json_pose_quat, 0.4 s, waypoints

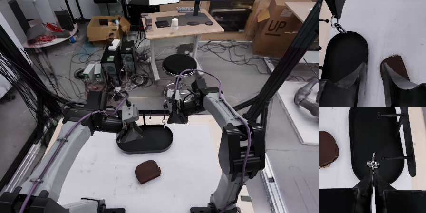R 352 -56 183, 3 87 -48, 100 -6 -5, 2. L 248 65 248, 12 -89 -44, -99 -12 -3, 24. Camera -92 -13 809, 65 0 -76, -1 -100 -1
{"right": {"position": [0.352, -0.056, 0.183], "rotation": [0.364, -0.637, -0.580, -0.354], "gripper": 0.002}, "left": {"position": [0.248, 0.065, 0.248], "rotation": [0.339, 0.629, -0.571, 0.404], "gripper": 0.024}}

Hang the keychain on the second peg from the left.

{"right": {"position": [0.357, -0.054, 0.187], "rotation": [0.355, -0.625, -0.590, -0.368], "gripper": 0.000}, "left": {"position": [0.248, 0.066, 0.249], "rotation": [0.339, 0.630, -0.572, 0.402], "gripper": 0.023}}
